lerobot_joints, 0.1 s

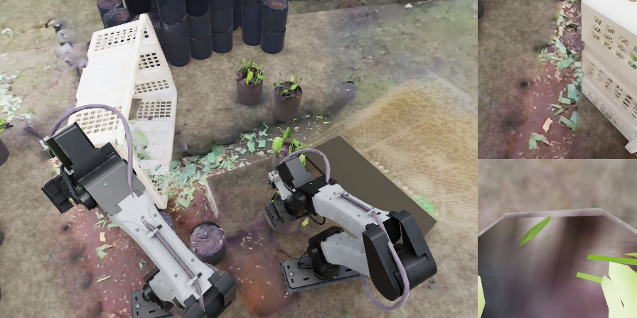R joints 17 54 19 -35 1 0, 173 -139 71, 33 9 -94, 28 -96 1, 76. L joints 33 54 80 -72 1 0, 187 314 381, 59 38 -71, 55 -83 1, 93. Camera -304 95 1084, 55 -12 -83, -21 -98 0
{"right_j1.pos": 16.8, "right_j2.pos": 53.6, "right_j3.pos": 18.6, "right_j4.pos": -35.3, "right_j5.pos": 1.0, "right_j6.pos": 0.4, "right_grip.pos": 81, "left_j1.pos": 33.4, "left_j2.pos": 53.5, "left_j3.pos": 80.0, "left_j4.pos": -72.1, "left_j5.pos": 0.6, "left_j6.pos": -0.3, "left_grip.pos": 99}

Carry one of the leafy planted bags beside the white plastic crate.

{"right_j1.pos": 16.8, "right_j2.pos": 50.5, "right_j3.pos": 24.3, "right_j4.pos": -44.2, "right_j5.pos": 0.6, "right_j6.pos": 0.5, "right_grip.pos": 68, "left_j1.pos": 33.4, "left_j2.pos": 53.5, "left_j3.pos": 80.0, "left_j4.pos": -72.1, "left_j5.pos": 0.6, "left_j6.pos": -0.3, "left_grip.pos": 100}
